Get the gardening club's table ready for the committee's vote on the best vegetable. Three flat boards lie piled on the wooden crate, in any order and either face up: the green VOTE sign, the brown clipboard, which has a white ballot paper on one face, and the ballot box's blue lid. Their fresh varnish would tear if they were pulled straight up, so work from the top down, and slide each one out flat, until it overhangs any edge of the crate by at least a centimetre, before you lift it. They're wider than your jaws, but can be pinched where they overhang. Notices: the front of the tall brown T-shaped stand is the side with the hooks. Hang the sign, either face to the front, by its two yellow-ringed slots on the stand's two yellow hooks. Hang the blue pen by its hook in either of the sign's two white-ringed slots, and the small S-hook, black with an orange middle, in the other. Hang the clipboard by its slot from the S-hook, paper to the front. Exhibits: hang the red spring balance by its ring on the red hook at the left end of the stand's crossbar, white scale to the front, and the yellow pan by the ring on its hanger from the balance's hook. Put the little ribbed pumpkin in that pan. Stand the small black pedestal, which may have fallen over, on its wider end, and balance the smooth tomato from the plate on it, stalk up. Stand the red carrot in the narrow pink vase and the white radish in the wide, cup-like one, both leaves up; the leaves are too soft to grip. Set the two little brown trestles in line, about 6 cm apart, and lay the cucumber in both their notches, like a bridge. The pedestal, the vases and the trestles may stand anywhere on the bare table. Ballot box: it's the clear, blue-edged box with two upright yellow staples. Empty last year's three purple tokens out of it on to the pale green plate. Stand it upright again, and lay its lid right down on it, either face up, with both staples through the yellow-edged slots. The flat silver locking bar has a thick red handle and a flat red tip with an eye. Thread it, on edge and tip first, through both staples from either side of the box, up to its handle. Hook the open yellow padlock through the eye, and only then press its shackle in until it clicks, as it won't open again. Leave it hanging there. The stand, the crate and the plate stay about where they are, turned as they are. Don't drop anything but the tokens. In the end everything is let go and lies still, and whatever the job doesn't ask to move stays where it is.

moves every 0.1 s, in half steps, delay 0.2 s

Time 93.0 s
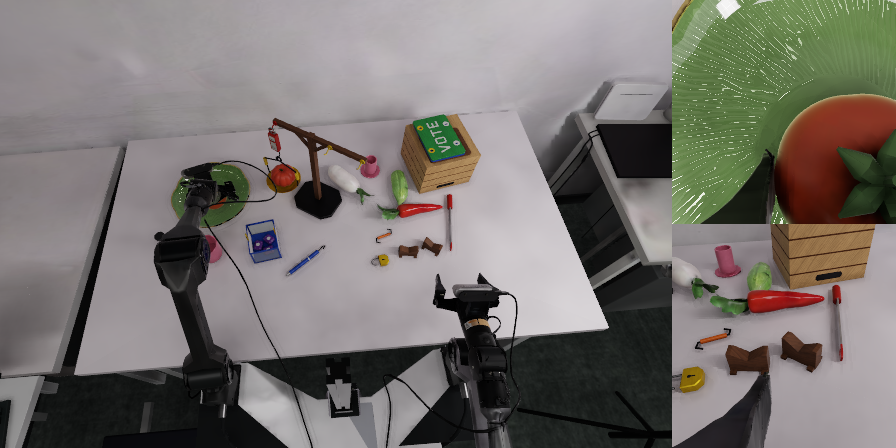C561 R575729334497527596600499503100 L399751414475583549594509532086

L498498500500498498488
L500502496498498498488
L500504496498498500488
L500502496498500500494
L500502498500500500494
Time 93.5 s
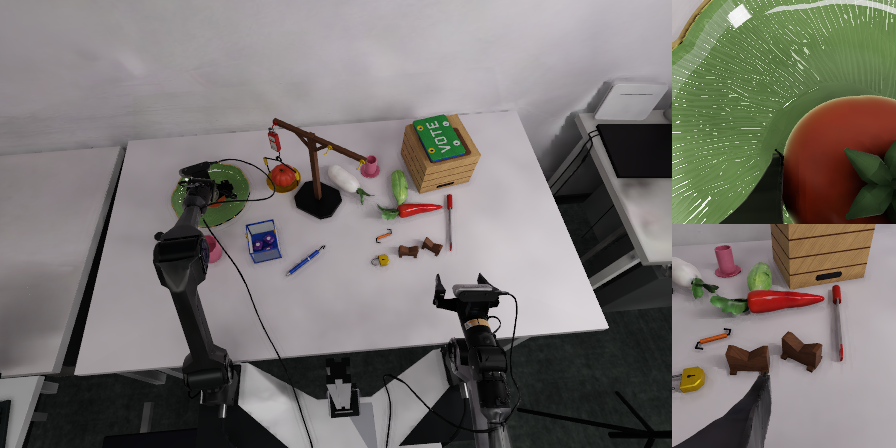C561 R575729334497527596600499503100 L398750415475583550594508533079

L502502498500500500494
L500502498500500500504
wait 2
L500486498
L502470498
L498450496
L496428498
L475424485502500502500
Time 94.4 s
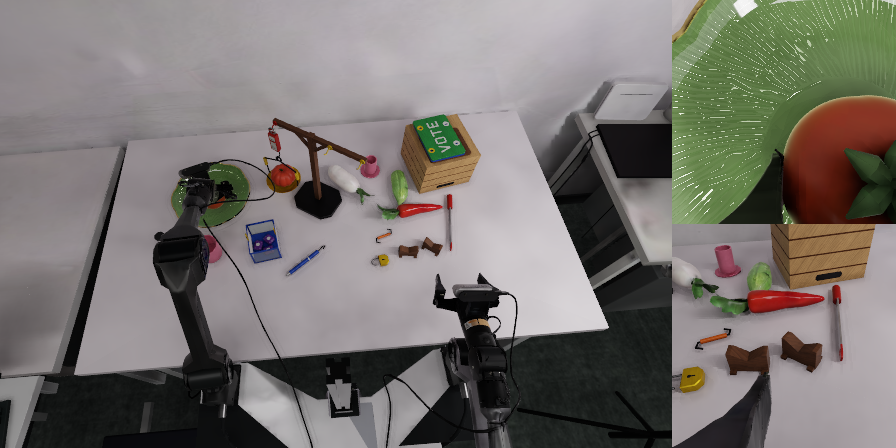C561 R575729334497527596600499503100 L398749414475584548594508534080

L456430470502498500500
L454450467
L448466457498496500500
L447478447496496500500
L445480443496496500500
